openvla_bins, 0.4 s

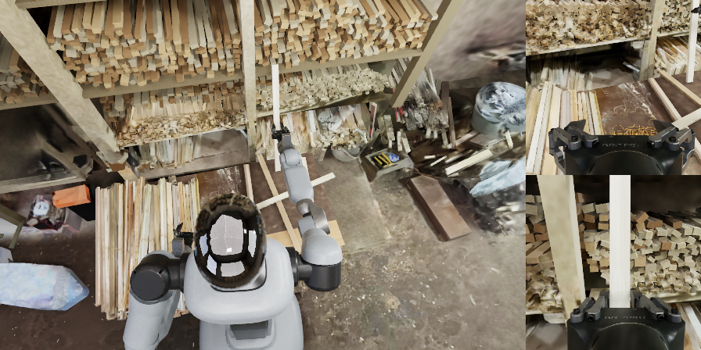R 72 -270 1614, -17 -68 71, 99 -14 9, 30. L -306 215 1394, 6 -47 88, 100 6 -3, 102. Camera 1597, 0 -48 -88

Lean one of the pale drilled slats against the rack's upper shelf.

128 129 132 128 129 127 38 128 128 128 128 128 128 255
